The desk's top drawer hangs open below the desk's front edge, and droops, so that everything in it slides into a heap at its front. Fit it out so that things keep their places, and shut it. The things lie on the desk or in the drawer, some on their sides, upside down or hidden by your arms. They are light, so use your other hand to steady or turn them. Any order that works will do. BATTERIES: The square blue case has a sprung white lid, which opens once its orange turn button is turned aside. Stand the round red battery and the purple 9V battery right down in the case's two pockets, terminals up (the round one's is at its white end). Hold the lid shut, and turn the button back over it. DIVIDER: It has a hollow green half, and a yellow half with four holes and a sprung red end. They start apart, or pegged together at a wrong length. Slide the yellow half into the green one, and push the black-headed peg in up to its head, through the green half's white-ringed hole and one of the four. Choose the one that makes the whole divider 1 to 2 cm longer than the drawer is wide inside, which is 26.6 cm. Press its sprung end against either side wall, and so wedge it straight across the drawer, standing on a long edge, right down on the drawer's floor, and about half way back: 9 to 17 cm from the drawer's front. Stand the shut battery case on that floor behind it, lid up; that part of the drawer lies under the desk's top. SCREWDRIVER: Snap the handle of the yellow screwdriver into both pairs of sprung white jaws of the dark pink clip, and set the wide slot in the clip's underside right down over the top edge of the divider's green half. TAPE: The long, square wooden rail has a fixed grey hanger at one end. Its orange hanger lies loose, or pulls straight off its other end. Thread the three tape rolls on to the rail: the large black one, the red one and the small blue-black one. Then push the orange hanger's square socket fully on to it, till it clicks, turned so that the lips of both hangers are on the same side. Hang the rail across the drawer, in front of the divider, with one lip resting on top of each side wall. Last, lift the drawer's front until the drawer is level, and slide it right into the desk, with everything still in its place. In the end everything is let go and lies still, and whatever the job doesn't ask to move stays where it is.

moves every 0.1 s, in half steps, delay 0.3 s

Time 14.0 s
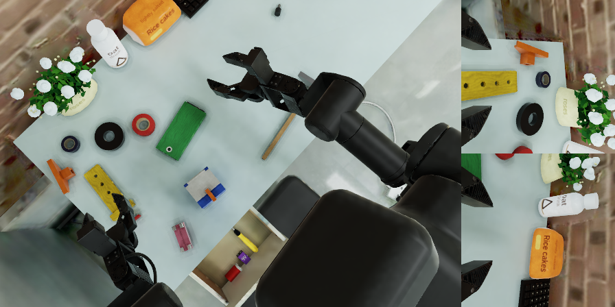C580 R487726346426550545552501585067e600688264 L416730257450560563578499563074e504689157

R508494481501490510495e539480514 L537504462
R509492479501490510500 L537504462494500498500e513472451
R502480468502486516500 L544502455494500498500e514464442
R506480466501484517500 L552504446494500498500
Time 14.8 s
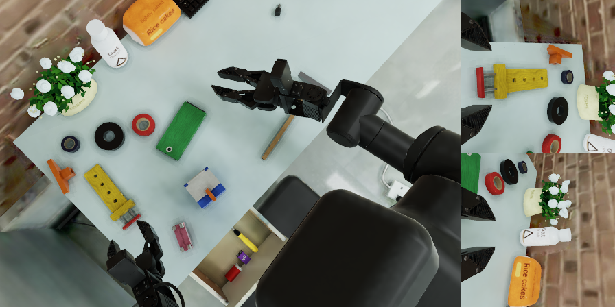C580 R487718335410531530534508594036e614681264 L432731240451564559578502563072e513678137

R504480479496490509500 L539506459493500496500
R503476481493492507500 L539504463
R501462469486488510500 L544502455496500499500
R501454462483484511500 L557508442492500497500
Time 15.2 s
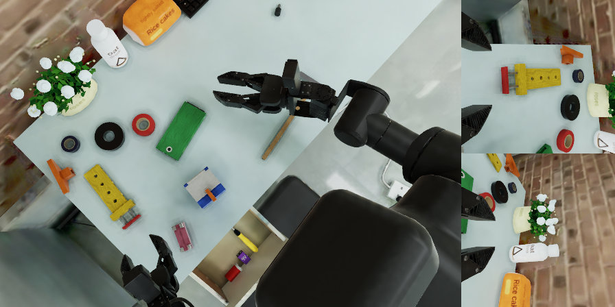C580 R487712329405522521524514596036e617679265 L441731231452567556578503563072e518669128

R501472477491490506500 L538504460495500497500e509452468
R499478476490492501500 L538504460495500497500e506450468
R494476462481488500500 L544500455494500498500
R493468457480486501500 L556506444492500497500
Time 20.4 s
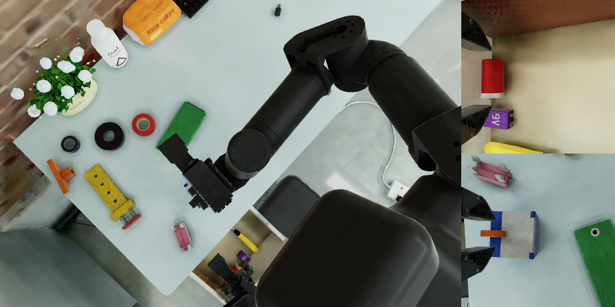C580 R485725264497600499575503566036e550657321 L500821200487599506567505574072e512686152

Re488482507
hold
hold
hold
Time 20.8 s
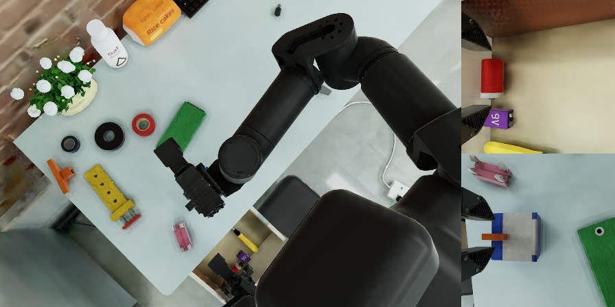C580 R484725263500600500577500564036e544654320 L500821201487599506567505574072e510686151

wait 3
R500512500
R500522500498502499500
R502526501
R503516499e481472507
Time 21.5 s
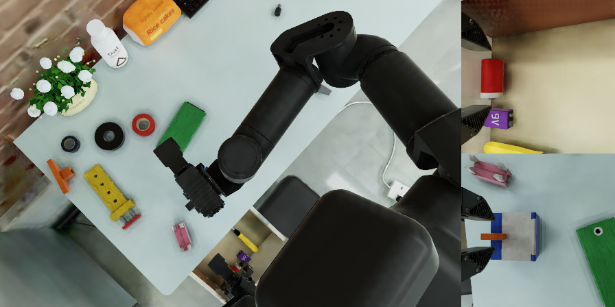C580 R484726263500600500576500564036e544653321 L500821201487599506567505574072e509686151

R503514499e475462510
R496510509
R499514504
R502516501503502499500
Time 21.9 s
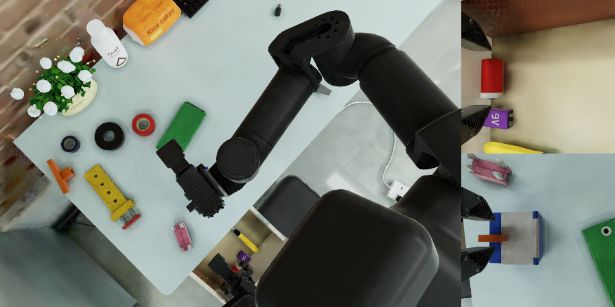C580 R484730262501600499577500563036e543652321 L500821201487599506567505574072e509686151

R502516501e480476501
R503514499e478466505
R496504509502500501494
R497500505500500500494
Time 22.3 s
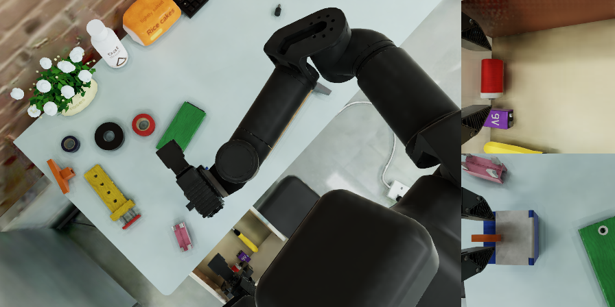C580 R484732262500600500578500563036e541649321 L500821201487599506567505574072e509686151

R501500503500500500488
R501500503500500500488
R501500503500500500488
R501500503500500500488
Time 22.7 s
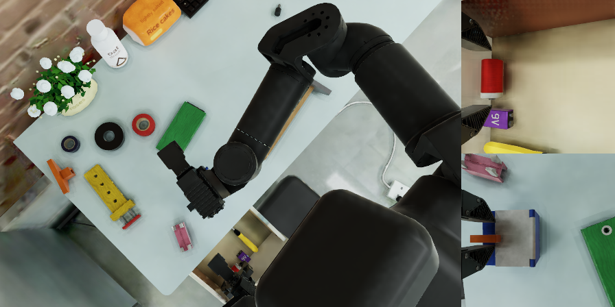C580 R484733262500600500578500563030e538645322 L500821201487599506567505574072e509686151

R501500503500500500488
R499500502500500500490
R499500502500500500492
R499500502500500500494
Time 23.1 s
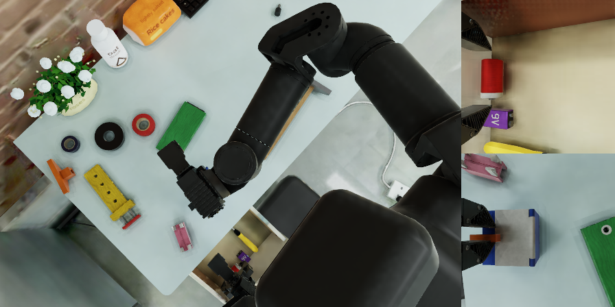C580 R484733263500600500578500563015e538645322 L500821201487599506567505574072e509686151

R499500502500500500495
R499500502502500501495
R499500502502500501504
hold
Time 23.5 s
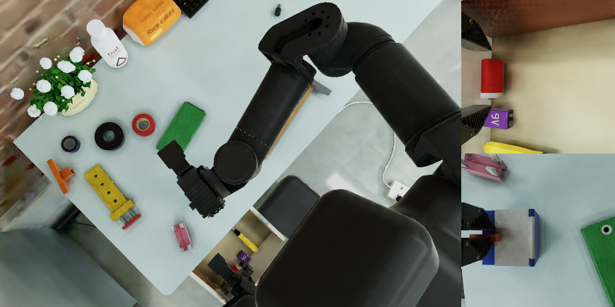C580 R484733263500600500577500563010e538645322 L500821201487599506567505574072e509686151

hold
hold
R500502500
R500506500
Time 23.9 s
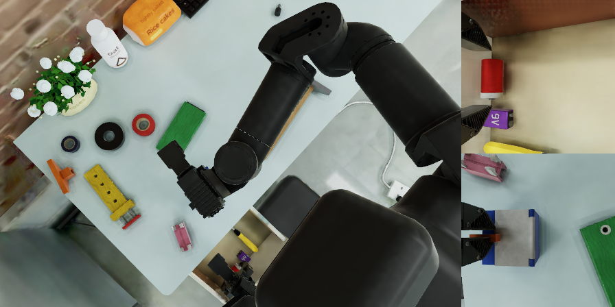C580 R484733263500600500577500563010e538645322 L500821201487599506567505574072e509686151

R500504500500484500500
R500504500500468500500e481464504
R501504503501462498500e476458503
R500504507501460498500
R500504507501462498500
R498504506500462500500
R499504504502462501500
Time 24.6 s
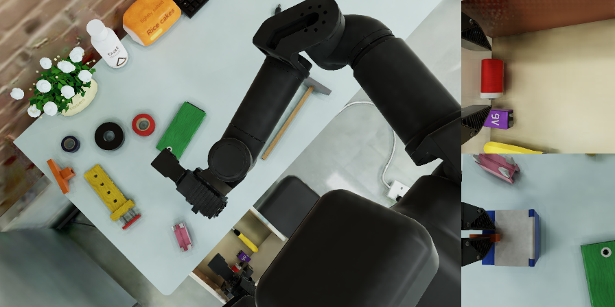C580 R484733262500600500561500579010e535639322 L500821201487599506567505574072e509686151

R499504504503462499500
R499504504501462498500
R498504506500462500500
R499504504502462501500e490498493
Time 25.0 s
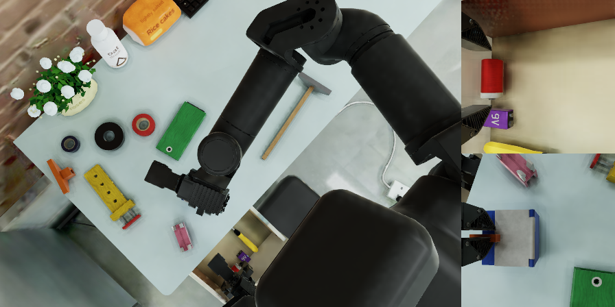C580 R484733262500600500536500593010e532635322 L500821201487599506567505574072e509686151

R499504504503460499500e489504491
R500504500501462498500
R503504499500462500500
R502504501500460500500
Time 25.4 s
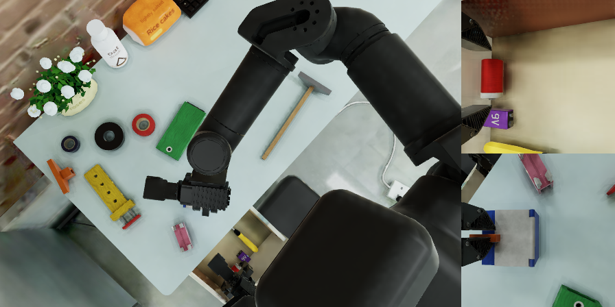C580 R483733263499600500508500600010e529632320 L500821201487599506567505574072e509686151

R505504503501460498500
R502504504501462498500e489510488
R502502504501462498500e493516488
R502502497499462497500
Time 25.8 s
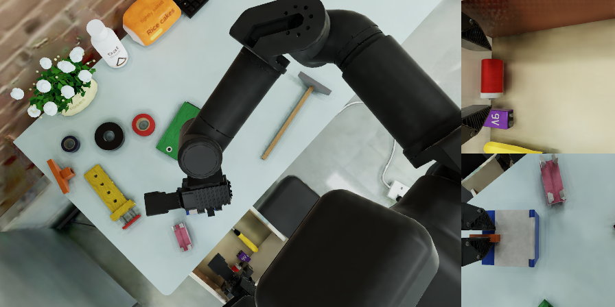C580 R483733262499600500480500598010e526630318 L500821201487599506567505574072e509686151

R501502496500460500500
R502502497500460500500
R506502499501462498500
R504502501501478498500e499514494
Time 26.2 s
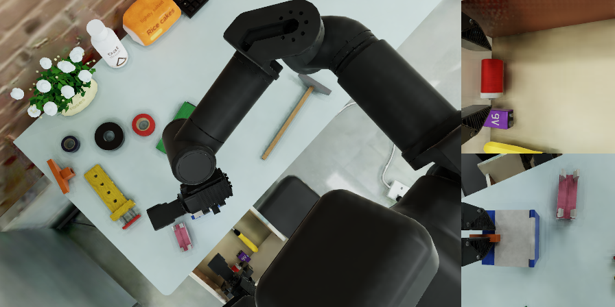C580 R483733263499600500453500588010e523631316 L500821201487599506567505574072e509686151

R504502501501494498500e503516499
R504504498
R504504498
R504504498
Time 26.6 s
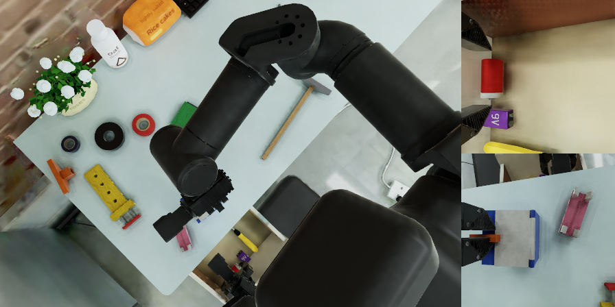C580 R483733263499600501436499576010e522631314 L500821201487599506567505574072e509686151

R504502498
R504502498
R504504498
R504504498
R504502498
R504502498
R504504498
R504504498
R504502498498500499514
R504500498498500499510
R504498498498500499507
R503496499
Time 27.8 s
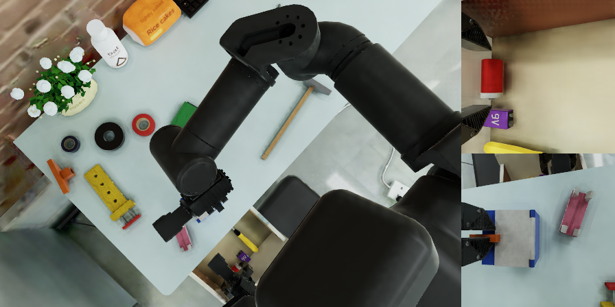C580 R483734263499600501436499577011e522632314 L500821201487599506567505574072e509686151

hold
hold
hold
hold
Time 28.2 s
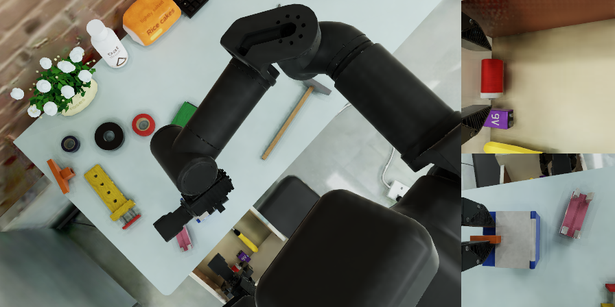C580 R483733263500600500436500577019e522632314 L500821201487599506567505574072e509686152

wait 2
L499512502
L496526502
L499518504
L499514504
L499518504
L499518504e482508517
L499510504e480506508
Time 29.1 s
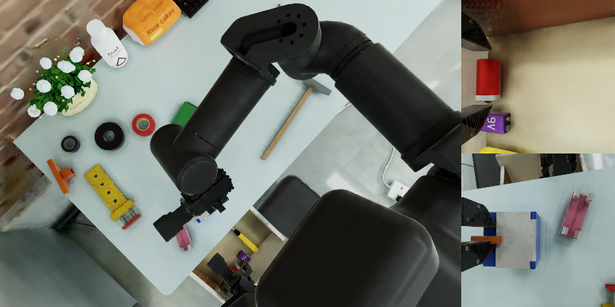C580 R483733263500600500436500577019e522632314 L499825200487599505567505574072e509688154

L496510502502502501500
L498512503
L500500500500500500500
L500500500
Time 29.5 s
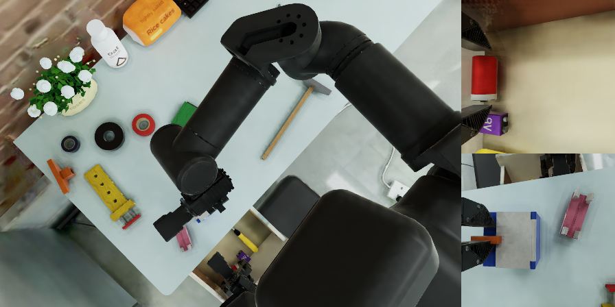C580 R483733263500600500436500577019e522632314 L499827201487599506567505574073e506689157

hold
hold
hold
hold
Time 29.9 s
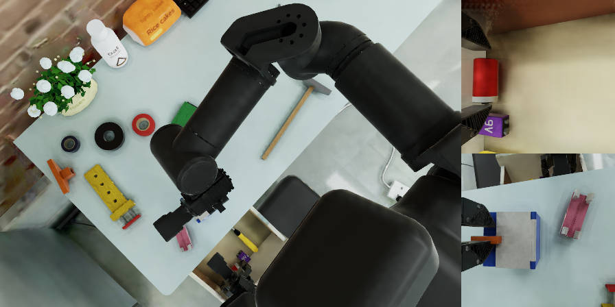C580 R483733263500600500436500577019e522632314 L499827200487599505567505574073e506689156

L503502507502500501500
L503504509504498501500
L504506508
L503508507
L503510507
L503514507
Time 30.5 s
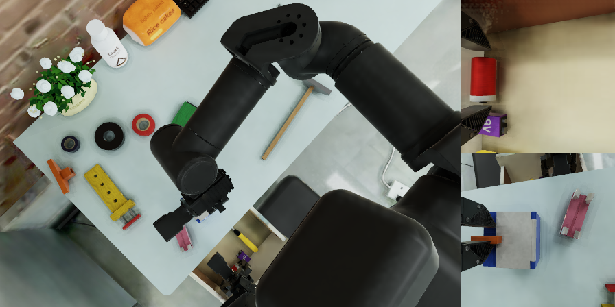C580 R483733263500600500436500577019e522632314 L498828201486599506567505574074e506689157

L502518508e484508525
L500500500
L500500500500500500500
L496486502
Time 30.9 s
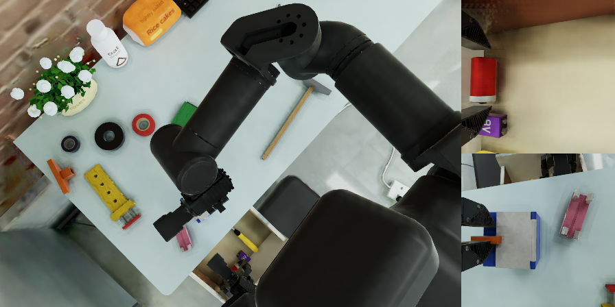C580 R483733263500600500436500577019e522632314 L498826201486599507567504574075e506689156

L498490496
L504500493
L503500495
hold
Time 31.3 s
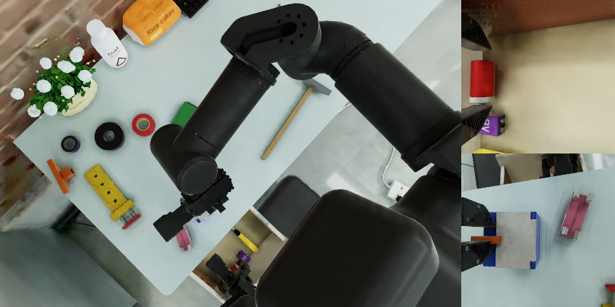C580 R483733263500600500436500577019e522632314 L497825201485599507567504574073e506688154

hold
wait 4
L504504501501500498500
L507508500503502495500
L510510499504502493500
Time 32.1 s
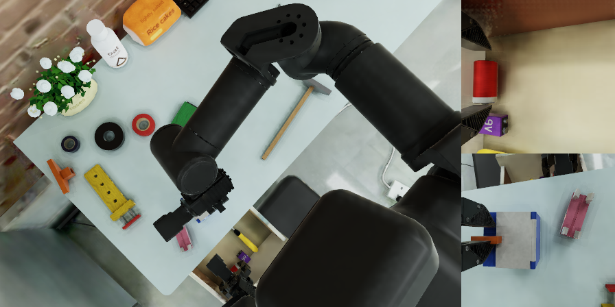C580 R483733263500600500436500577019e522632314 L498825200486599507567504574073e506688154

L506508502503502495500
L503506502
L501506503
L499506504e484504506
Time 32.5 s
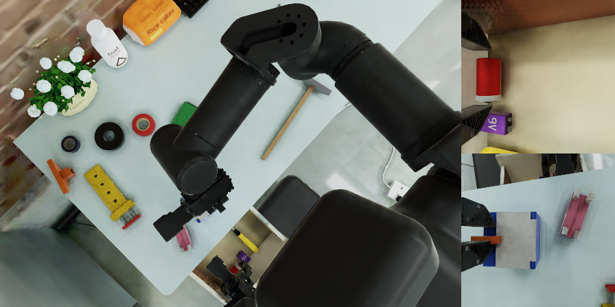C580 R483733263500600500436500577019e522632314 L500826200489599509567501574073e506688154

L500506507e484504506
L495504504500502500460
L496500502500500500460
L498500503500500500460
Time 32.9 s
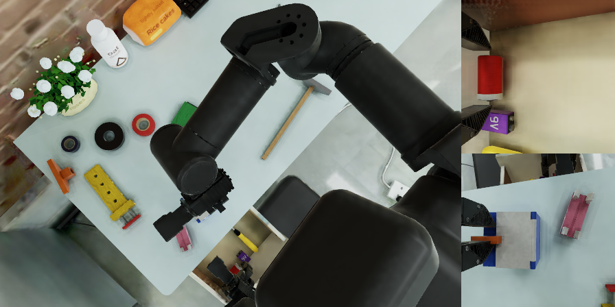C580 R483733263500600500436500577019e522632314 L500828200490599509567500574073e505688154

L497500501500500500460
L496500502502500501460
L496500502502500501460
hold
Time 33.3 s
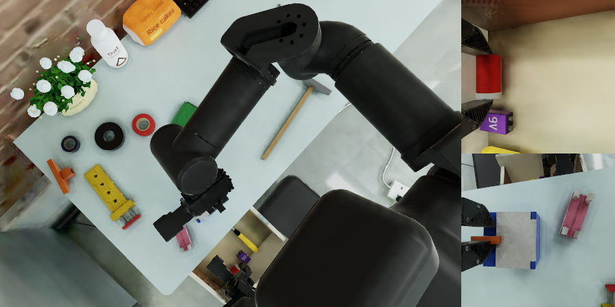C580 R483733263500600500436500577019e522632314 L500828200490599509568500574061e504688155

hold
hold
hold
R503472495 L501468498
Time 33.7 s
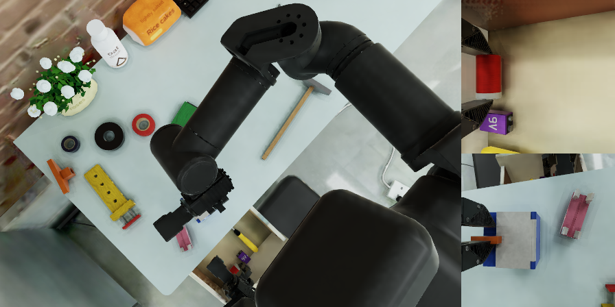C580 R483733263500600500436500577019e522632314 L500828200490599510567499574061e504688154

R507442490 L505438496
R503426488 L519416489506500499490
R507428486502496504500 L529404488510498499490
R487432501497484508534 L527392492516498498490
R469436518492474512534 L525384502519498496490
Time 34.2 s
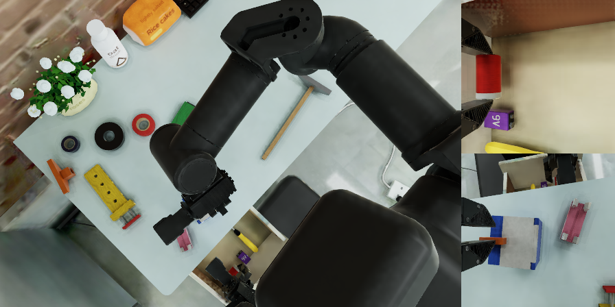C580 R485726261501600499436501577019e522628315 L500820200489599511567499574061e503684146

R460450529492478512525 L512400508516498494490
R466464523492480509509e522484522 L506420513513500494490
R468474520492480509500e523476520 L497426519512502496490
R475478517497486508500 L500450512508500496490
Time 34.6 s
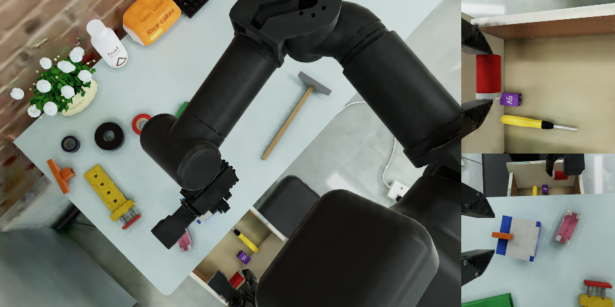C580 R483713263496600497427499568047e524621318 L503798200490597521566490574061e502673130

R479480517496488507500 L498450513506500494490e497476479
R474478521495482508500 L498440518509502494490e491472477
R469472525495480508500e530438520 L492430523512502493490
R481482518497486505500e518442509 L496450514506502494490
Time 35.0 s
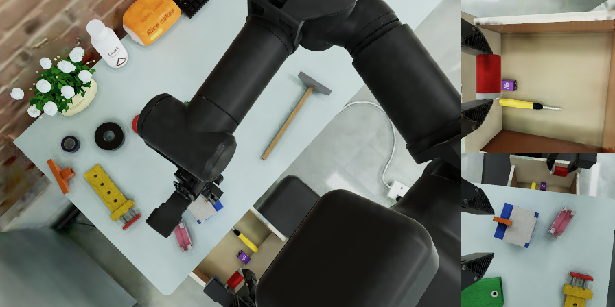C580 R477708266492599491419499558052e528618322 L503785203493596528566483573061e498666122

R477482531500488507500 L496450517508502496490
R475480527496482507500 L496440521509500494490
R470476531496480507500 L492430523510500492490
R481484526498488506500 L493450517508502496490
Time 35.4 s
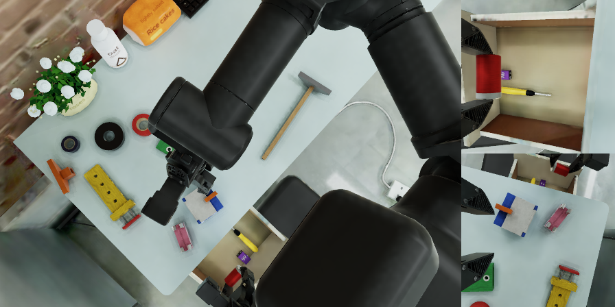C580 R472704270489598486413497548052e533610325 L501774207497594534566476571061e495661118

R479484525498488506500 L493452514507502497490
R475480524496482507500 L497440519509502494490
R469476532495482508500 L491430525512502493490
R479484525497488505500 L493450517508502496490e489478491
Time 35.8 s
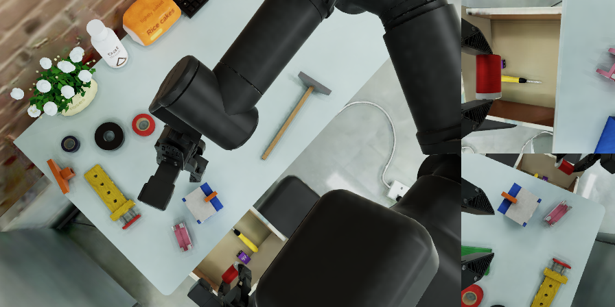C580 R467700274487597481407495537052e538605327 L499762211501592540565469569061e490655115

R479486525497488505500 L495452516508502496490e491478492
R473480523494482506500 L497440519509500494490
R469478532495482508500 L491430525509502494490
R477484523497488505500 L495450516506502494490
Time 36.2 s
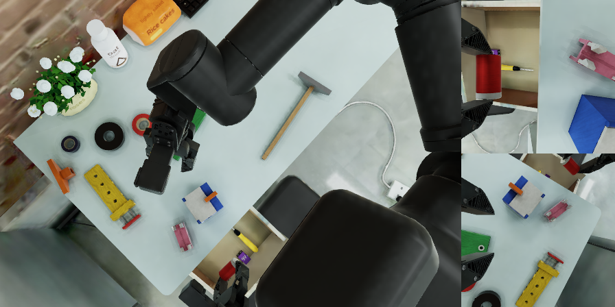C580 R462695278485596476404492526052e543603329 L498751215505589546565463566061e485650113

R481506514498492503500 L490452519508502496490
R475522505497490505500e492532502 L491442525510500492490
R477532502495488504500e487540501 L484434532513500492490
R483524496496492502500 L488454521509502494490
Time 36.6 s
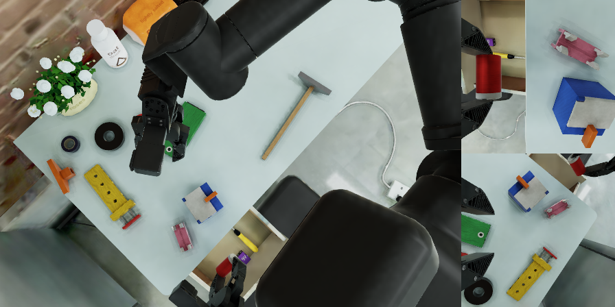C580 R457692282484594470402488516052e544603330 L496740219509586550564456564061e480645112

R492512497 L482460527509500494490
R498504499 L477454538511500491490
L468448546514500490490
L474464533511500495490
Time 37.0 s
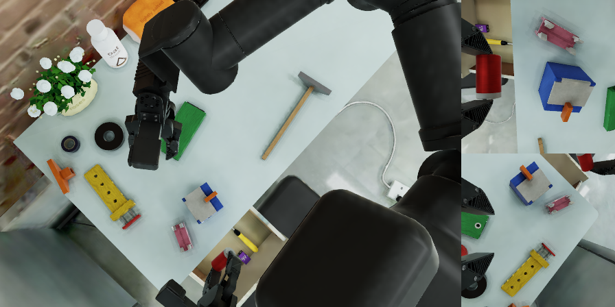C580 R453696283483593468402486510052e543608330 L493729224513582556561448560061e474640112

L471474536510498492490e483512511
L466474547512498486490
L453470557513498487490
L468480538510500492490
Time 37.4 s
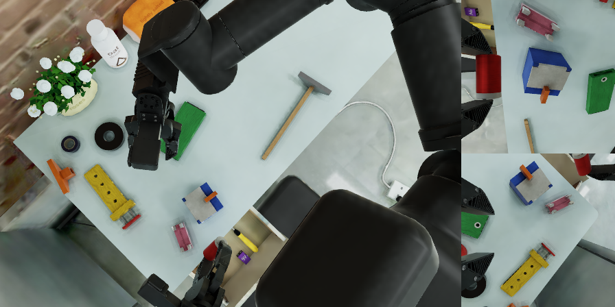C580 R453696283483593468402486510052e543608330 L489721231518576563556440556061e469639114

L466486540508498491490
L464488548510496485490
L450486558513496487490e476540532
L465490542508498491490
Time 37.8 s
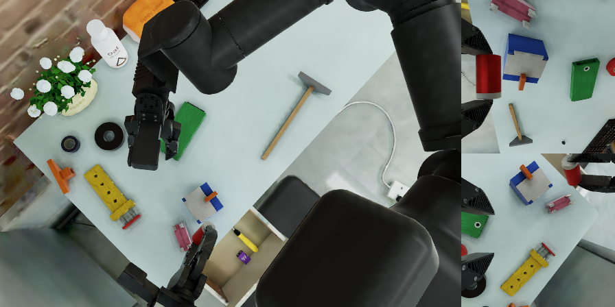C580 R453696283483593468401486510052e543608330 L482716241524569568550431552061e463642118

L466488545509498489490
L460486553512498486490
L450486561513496487490
L466488545509498489490
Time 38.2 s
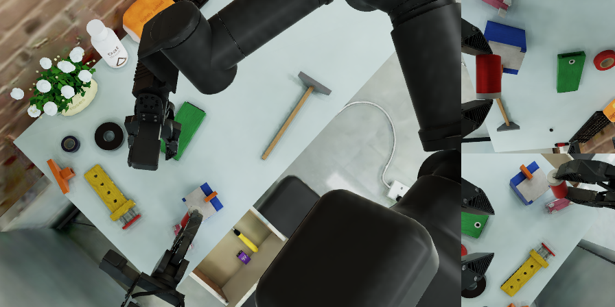C580 R453696283483593468401486510052e543608330 L474714250528562573542423549061e459648124

L467488543509498489490
L460486553512496486490
L454484559513496484490
L467486543509498489490
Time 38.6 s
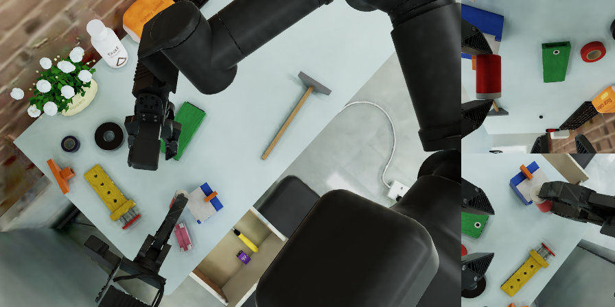C580 R453696283483593468401486510052e543608330 L467713259532554578534417544061e457656131

L473488537508498491490
L477488535509498489490
L479490532508498491490
L482490527504498493490
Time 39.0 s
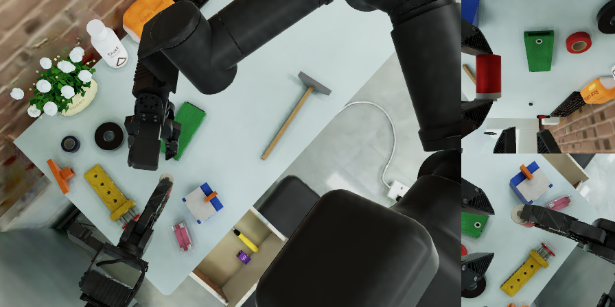C580 R453696283483593468401486510052e543608330 L459711268534546582525411539061e455663138

L488492521504500493490
L489492517505500496490
L491494513503500495490
L494494513
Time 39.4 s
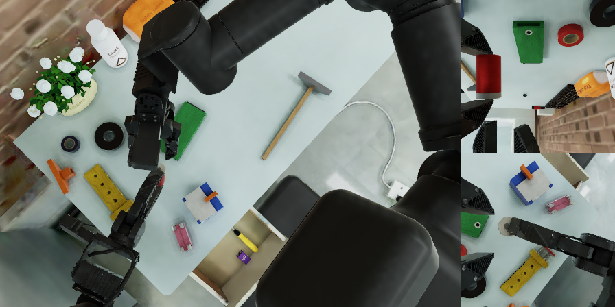C580 R453696283483593468401486510052e543608330 L455709274535541584520409536061e454666144

L495494516503500495490
L495492516
L496494509
L499494504
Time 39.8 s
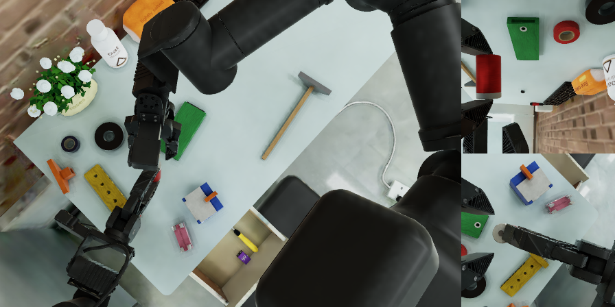C580 R453696283483593468401486510052e543608330 L453709276536538585517408534061e453667147

L503496502
L503496502
L503496502
L503496502
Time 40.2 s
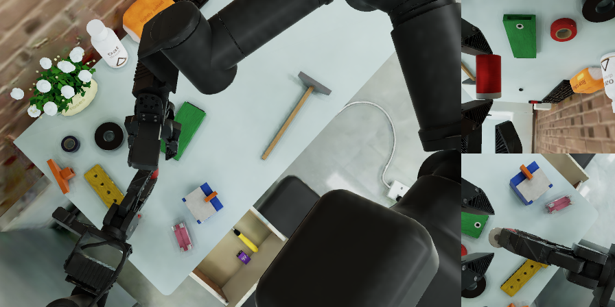C580 R453696283483593468401486510052e543608330 L452708277536537585516407534061e452668148

L503496502
L504496501
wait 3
L518498488508508513490
L532494473514516526490
L539496466513518530490
L539496466513518530490
L539498466515518529490
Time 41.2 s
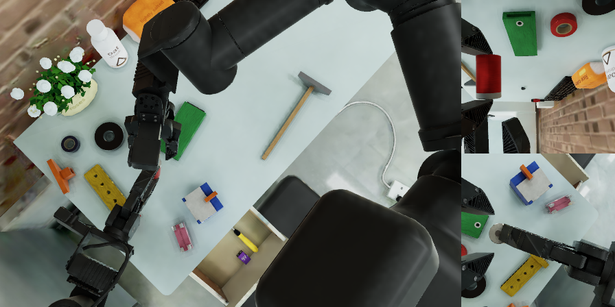C580 R453696283483593468401486510052e543608330 L454708276537536585524407529061e453667147

L539498466513518530490
L539502466513518530490
L541502467515520532490
L539506466513520530490
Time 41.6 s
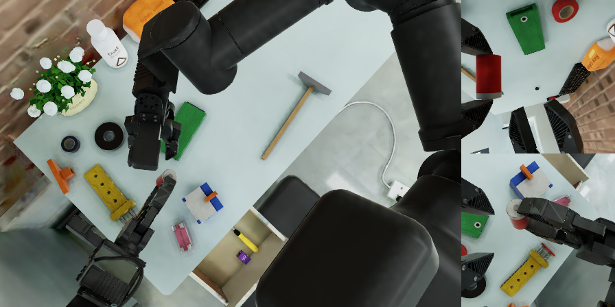C580 R453696283483593468401486510052e543608330 L462707269540536584547413515061e455664140

L541506467515518529490
L540512464515518529490
L543516464515520529490
L542518465513520530490
